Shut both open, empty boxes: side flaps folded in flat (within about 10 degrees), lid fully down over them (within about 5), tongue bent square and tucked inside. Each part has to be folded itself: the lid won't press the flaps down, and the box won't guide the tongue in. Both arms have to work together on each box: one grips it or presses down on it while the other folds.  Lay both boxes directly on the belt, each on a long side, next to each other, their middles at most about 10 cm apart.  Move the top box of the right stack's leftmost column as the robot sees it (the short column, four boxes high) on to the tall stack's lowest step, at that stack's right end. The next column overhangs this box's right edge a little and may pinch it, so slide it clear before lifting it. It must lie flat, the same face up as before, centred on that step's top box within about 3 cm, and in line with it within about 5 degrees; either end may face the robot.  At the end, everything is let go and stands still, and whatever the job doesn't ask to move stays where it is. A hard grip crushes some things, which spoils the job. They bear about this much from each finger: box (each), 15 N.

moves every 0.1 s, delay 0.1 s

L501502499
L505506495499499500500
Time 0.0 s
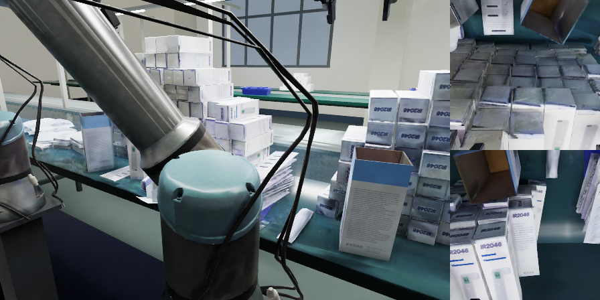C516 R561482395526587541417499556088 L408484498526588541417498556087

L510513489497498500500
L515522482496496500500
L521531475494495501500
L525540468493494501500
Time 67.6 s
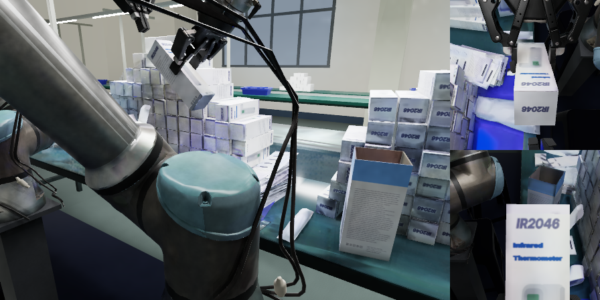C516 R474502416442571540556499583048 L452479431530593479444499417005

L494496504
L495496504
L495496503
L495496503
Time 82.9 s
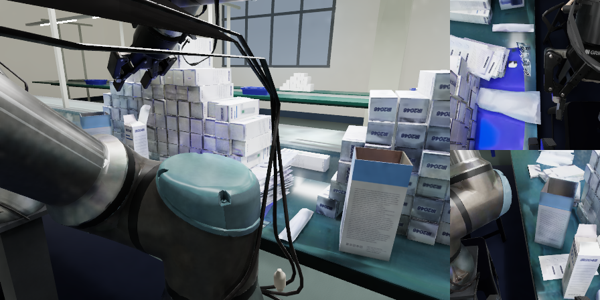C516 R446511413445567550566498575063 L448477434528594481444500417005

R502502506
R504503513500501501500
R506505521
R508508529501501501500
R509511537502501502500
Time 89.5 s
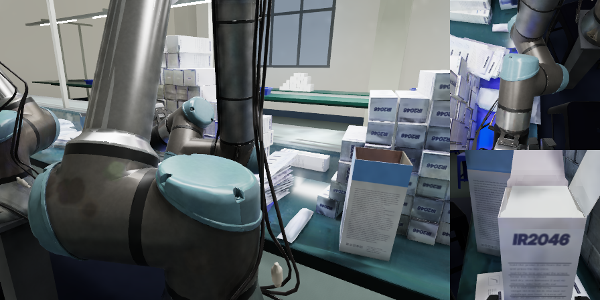C516 R433564463436550559568500573063 L448477434528594481444500417005

R500500500500500500485
hold
R500500500500500500492
hold
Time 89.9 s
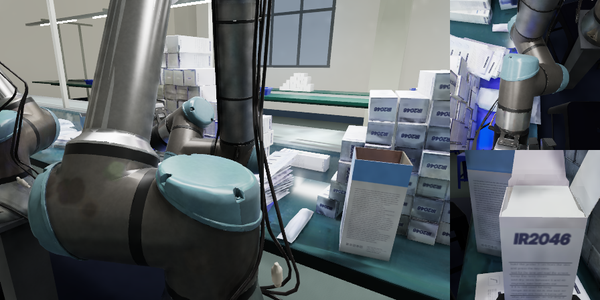C516 R433564463436550559568500573048 L448477434528594481444500417005

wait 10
R503478492
R506456484499499498500
R510441469496498495500
R513432456494497491500
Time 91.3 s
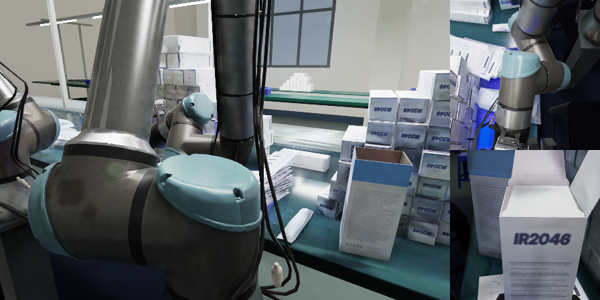C516 R433560461437551558568500574048 L448477434528594481444500417005

R515432443490495487500
R513449451492496489500
R513451445490495487500
R514452440489495485500
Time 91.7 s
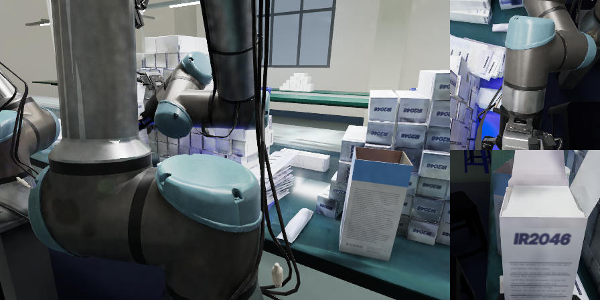C516 R437545451439560553565499576048 L448477434528594481444500417005

R516448433487494483500
R517442428486493481500
R514454442489495485500
R514453440489494485500
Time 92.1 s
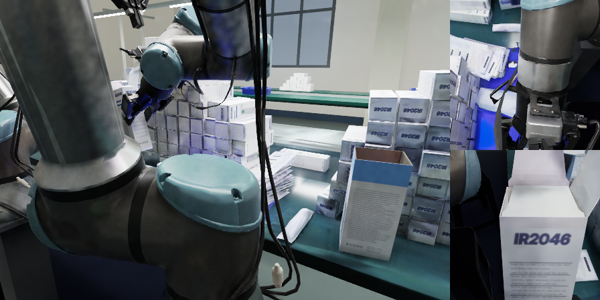C516 R440533436446572543562499579048 L448477434528594481444500417005

R510466456492496490500
R506476469494497493500
R504486482497498496500
R502492491
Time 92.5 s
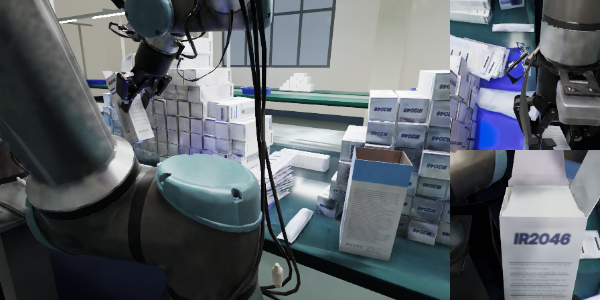C516 R443524425452580536559499581048 L448477434528594481444500417005

R501496496
R500498498
hold
hold
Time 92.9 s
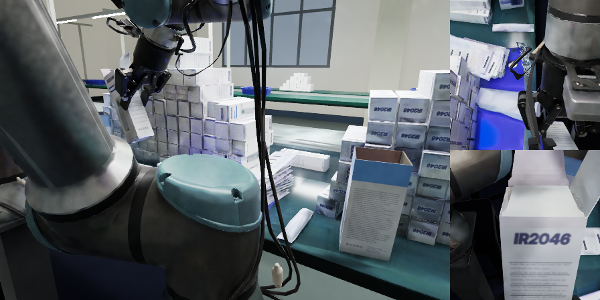C516 R443523423453581535558499581048 L448477434528594481444500417005

R508497503
R529490509501502500500
R557480516503504500500
R584470519505506501500
R600462517507508501500
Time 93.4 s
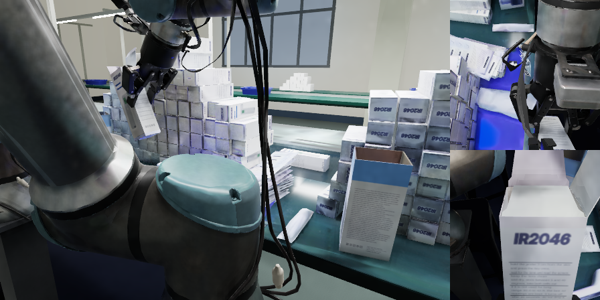C516 R449520425453581536559498581048 L448477434528594481444500417005

R601461512508508502500
R585466507508507502500
R559476503506505501500
R535485501504503501500
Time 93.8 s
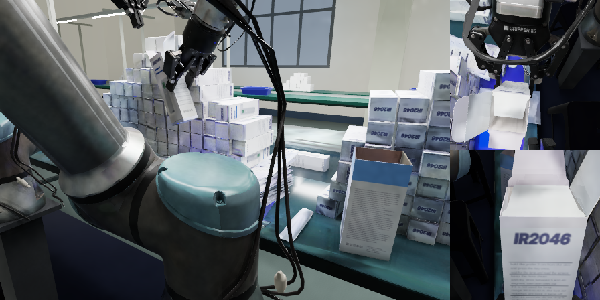C516 R472512428455578543564494577048 L448477434528594481444500417005

R518492501502502500500
R509496501
R504498501
R502499501
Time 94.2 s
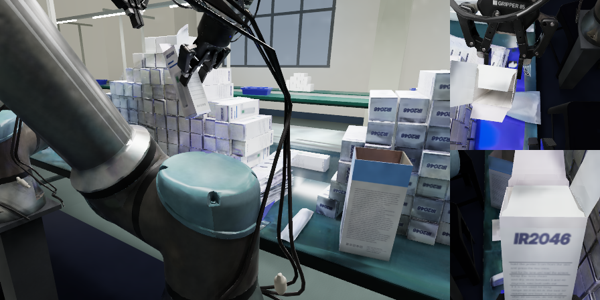C516 R478509428456577546565493575048 L448477434528594481444500417005

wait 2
R499497496497498499500
R497489485491494495500
R496481473485489491500
R495478469483487490500
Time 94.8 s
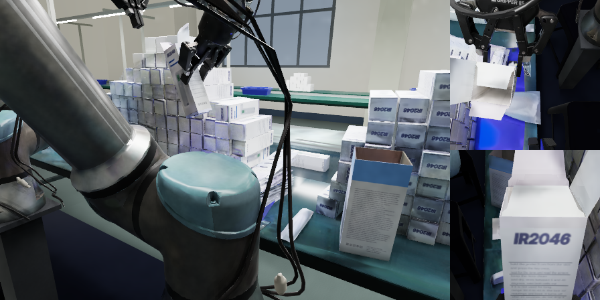C516 R479508427456579544564494576048 L448477434528594481444500417005

R496482474486489492500
R497488481490493495500
R498494489495496497500
R499497494497498499500
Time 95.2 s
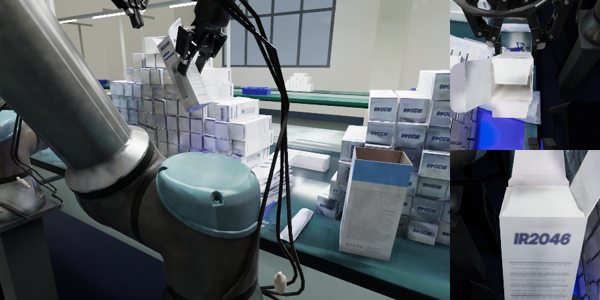C516 R478503421458586530557499582048 L448477434528594481444500417005

R499499497
hold
hold
hold
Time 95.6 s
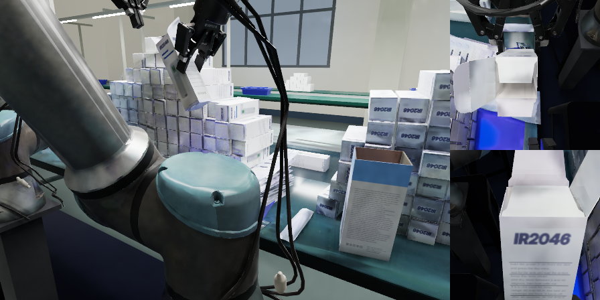C516 R477503420459587528556500583048 L448477434528594481444500417005

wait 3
L502488501498501500500
L508461504496502500500
L513435507493503500500
L514429509492503500500
